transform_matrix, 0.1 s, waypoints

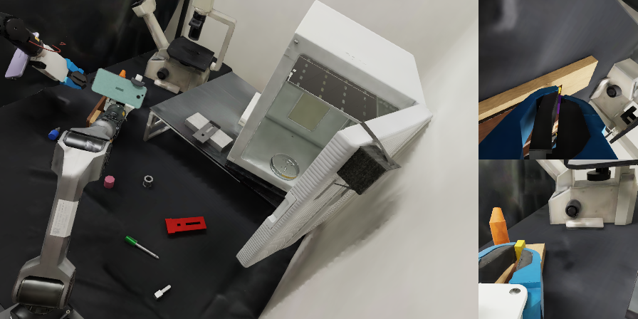R 622 110 107, 87 45 -22, 44 -89 -8, 8. L 541 236 92, 67 -13 -73, 69 46 55, 0. Camera -174 -509 867, 74 13 -66, 47 -80 37
right matrix: 0.231 0.442 0.867 0.622 0.027 -0.893 0.449 0.110 0.973 -0.080 -0.219 0.107; gripper: 0.008
left matrix: -0.268 0.694 0.668 0.541 0.879 0.461 -0.126 0.236 -0.395 0.553 -0.734 0.092; gripper: 0.000

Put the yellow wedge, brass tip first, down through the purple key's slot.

right matrix: 0.222 0.445 0.868 0.623 0.026 -0.892 0.451 0.112 0.975 -0.077 -0.210 0.112; gripper: 0.019
left matrix: -0.268 0.694 0.668 0.541 0.880 0.459 -0.124 0.236 -0.392 0.554 -0.734 0.092
